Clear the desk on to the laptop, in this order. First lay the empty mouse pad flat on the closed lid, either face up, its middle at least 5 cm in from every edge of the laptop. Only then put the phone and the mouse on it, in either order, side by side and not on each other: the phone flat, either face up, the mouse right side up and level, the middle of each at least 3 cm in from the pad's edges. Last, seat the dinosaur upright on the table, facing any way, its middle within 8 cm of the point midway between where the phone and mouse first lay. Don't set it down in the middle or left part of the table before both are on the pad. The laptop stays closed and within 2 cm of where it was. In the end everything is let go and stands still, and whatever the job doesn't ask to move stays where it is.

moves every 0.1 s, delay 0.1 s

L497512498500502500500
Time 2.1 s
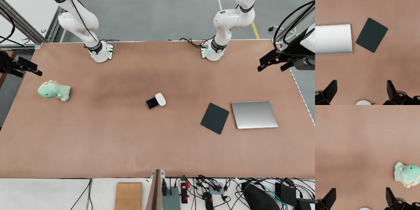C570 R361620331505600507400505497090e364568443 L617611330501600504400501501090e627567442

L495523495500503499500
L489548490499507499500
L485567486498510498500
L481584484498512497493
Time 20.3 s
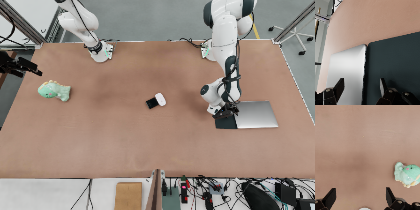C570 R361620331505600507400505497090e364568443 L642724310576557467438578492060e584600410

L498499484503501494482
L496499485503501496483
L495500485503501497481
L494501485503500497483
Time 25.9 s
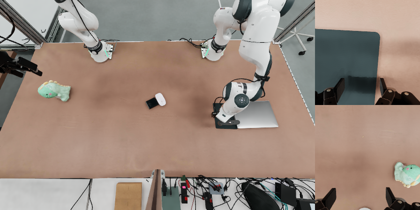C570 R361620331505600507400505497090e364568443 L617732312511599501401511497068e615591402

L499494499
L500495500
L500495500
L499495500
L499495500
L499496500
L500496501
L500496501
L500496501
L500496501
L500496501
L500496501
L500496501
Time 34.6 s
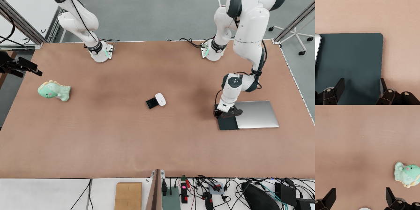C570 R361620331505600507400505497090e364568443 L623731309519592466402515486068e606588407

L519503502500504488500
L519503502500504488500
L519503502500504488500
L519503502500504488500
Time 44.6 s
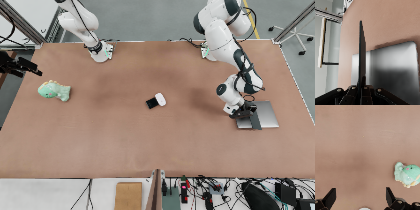C570 R361620331505600507400505497090e364568443 L665710309579555472443582498004e574607414

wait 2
L499504500
L498511500
L494519501499500500526
L489527501500500501526
L484533502500500502532
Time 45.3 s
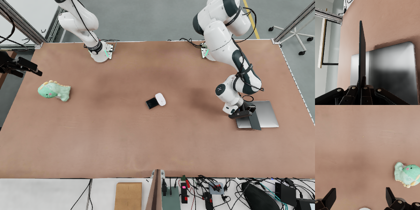C570 R361620331505600507400505497090e364568443 L664713310579554471443582498015e573609413

L481536502500500503520
L479531502500499505508
L479525503500499506500
L476515503500498507500
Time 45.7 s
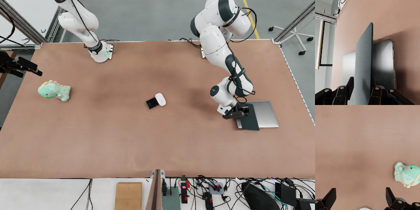C570 R361620331505600507400505497090e364568443 L659720310578555470442581499036e571613413

L473508504501497508500
L460493504503496511506
L447481507506495514506
L428470514512502517520
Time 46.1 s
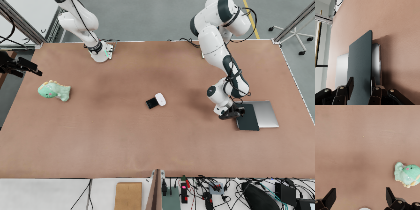C570 R361620331505600507400505497090e364568443 L650721309576557469439579497042e572609415

L414464520517510520514
L405471528519514521519
L401481535519515521507
L400492539518516519509
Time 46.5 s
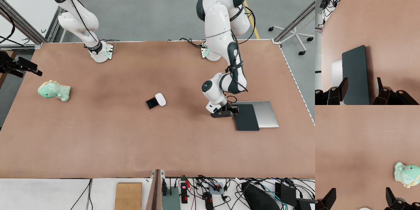C570 R361620331505600507400505497090e364568443 L625711310564570468430570514061e579594423

L400499539518516517500
L400502537517516515506
L401502534517516514500
L401499530516516513506
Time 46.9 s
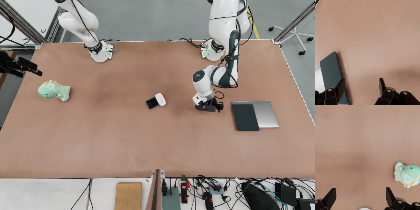C570 R361620331505600507400505497090e364568443 L596712318548582469426557535067e586585428

L401496526516516513500
L402494523515516513507
L403492522515516513500
L403492522515516513506
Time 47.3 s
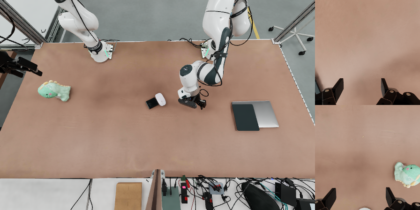C570 R361620331505600507400505497090e364568443 L570713324537589472428546551073e586584429

L403491522516516513500
L402491521515517513506
L401493519515517512500
L400496518515517512507
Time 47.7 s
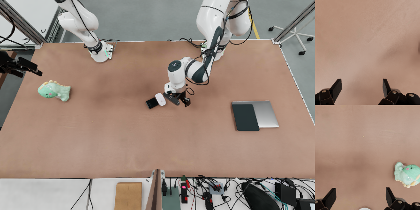C570 R361620331505600507400505497090e364568443 L539711332521596479434529569080e584587428

L398498518515517511500
L397499517515517512507
L396499517515517512500
L402506515514517512505
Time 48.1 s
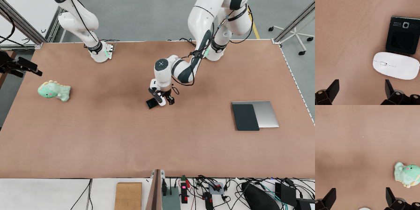C570 R361620331505600507400505497090e364568443 L511712338509599488444515582087e579594424

L407513513514516511500
L433526508511511509500
L455537503508507507500
L474533500506504506500
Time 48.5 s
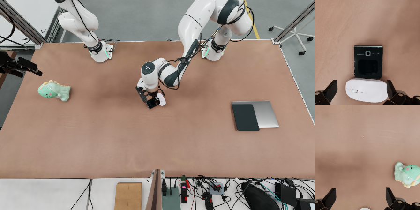C570 R361620331505600507400505497090e364568443 L492720341503600494454506588089e573605419

L482523500506503506500
L484506501505502506500
L484493502505502506500
L484486503504502506500
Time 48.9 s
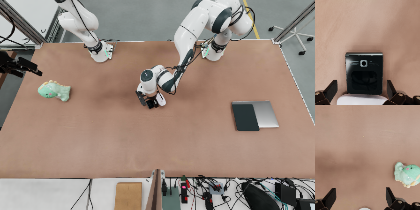C570 R361620331505600507400505497090e364568443 L491729340504600495454506589089e570611416

L484485504504502506500
L486487505505502506500
L487488506505502506500
L488488506505502506500
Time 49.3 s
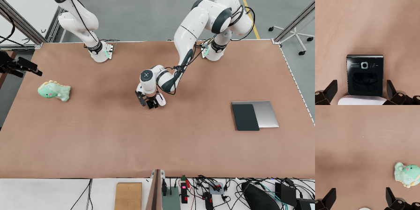C570 R361620331505600507400505497090e364568443 L490728340503600495454506589089e570612416

L488488506505502506500
L488488506505502506500
L487488506505502506500
L487488506505502506500
L490489505504502504500
L492490504503502504500
L493491505503502503500
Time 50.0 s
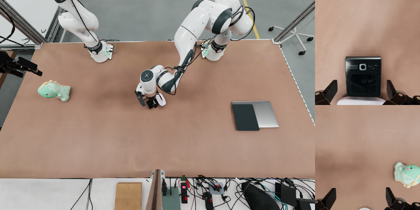C570 R361620331505600507400505497090e364568443 L489728340501600496455504589089e570612415

L493491505503501503500
L493491505503501503500
L493491505503501503500
L493491505503501503500
L493491505503501503500
L495492504503501503500
L498493503
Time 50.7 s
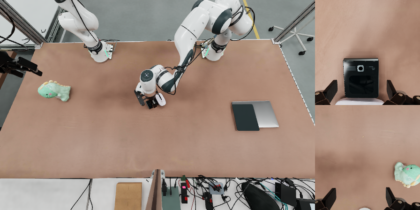C570 R361620331505600507400505497090e364568443 L487727341499600498455501589089e570612415

L501495502
L502497502
L502498503
L502499503
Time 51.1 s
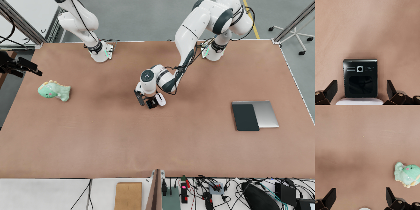C570 R361620331505600507400505497090e364568443 L487726341498600499455500589089e571611415

L501499502
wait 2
L501497501
L501495501500498499500
L500499501
L500503501
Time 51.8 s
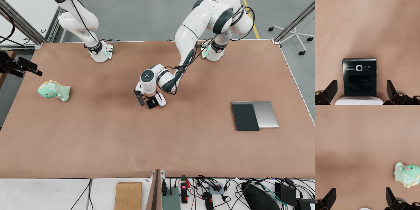C570 R361620331505600507400505497090e364568443 L487725341498600499455500590089e571611415

L500506500
L500509500
L499512500
L499514500
L499516500
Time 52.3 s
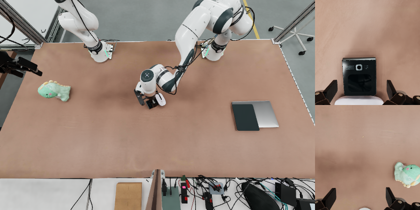C570 R361620331505600507400505497090e364568443 L487726341498600500455499590089e571611415

L498517499
L498516498
L497516497
L496516496
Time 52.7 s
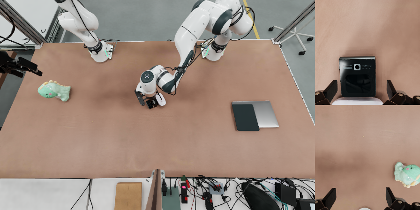C570 R361620331505600507400505497090e364568443 L488729342499600501456499590089e570612414

L495516496
L495513496
L495510495
L495508495498498502460
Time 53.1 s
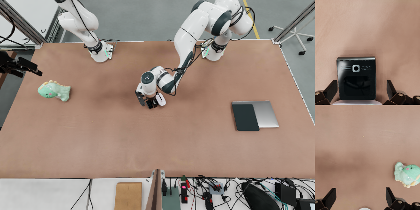C570 R361620331505600507400505497090e364568443 L488731342500600501456499590089e570613414

L495506495498498502460
L495506495499498501460
L496507496499498501460
L495509500499498501460
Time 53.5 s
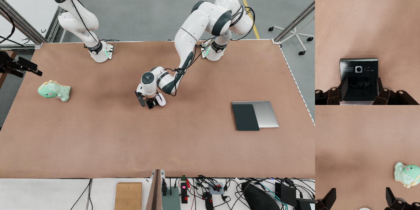C570 R361620331505600507400505497090e364568443 L488730340499600500455500589049e570613414

L495511503500499500460
L494512506500499500466
L494513507500499500482
L495513507500499500490
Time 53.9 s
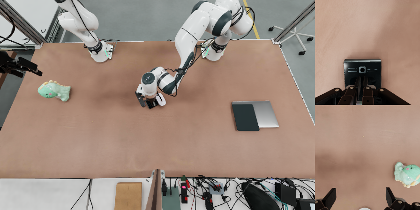C570 R361620331505600507400505497090e364568443 L488729340498600499455500589001e570613414

L496513505
L496513505
L496513505
L496513505
L496513505
L500500500500500500500
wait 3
L500500500500500500540
L500500500500500500540
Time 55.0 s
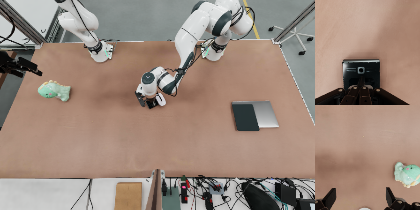C570 R361620331505600507400505497090e364568443 L488729340498600499455500589000e570613414

L500500500500500500540
L502501497499500500540
L504501495499500499540
L503501496499500499540
